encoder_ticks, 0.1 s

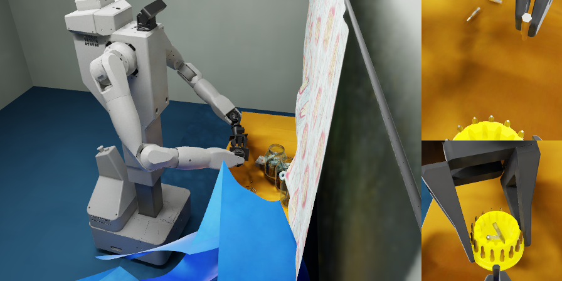R joints -32 -22 56 70 -17 2 59, 530 102 121, -16 89 -43, 98 17 0, 3. L joints 8 46 -40 -87 26 3 34, 520 164 75, 39 -77 -51, -89 -45 0, 45. Torso joints -310. Base. Camera 887 -1492 1303, -26 78 -56, 95 31 0
1688,1795,2690,2844,1857,2067,2718,3,2144,2569,1596,1059,2339,2082,2432,45,-310,0,0,2048

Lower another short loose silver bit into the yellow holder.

1688,1800,2690,2843,1857,2065,2712,0,2144,2569,1596,1059,2339,2082,2432,35,-310,0,0,2048
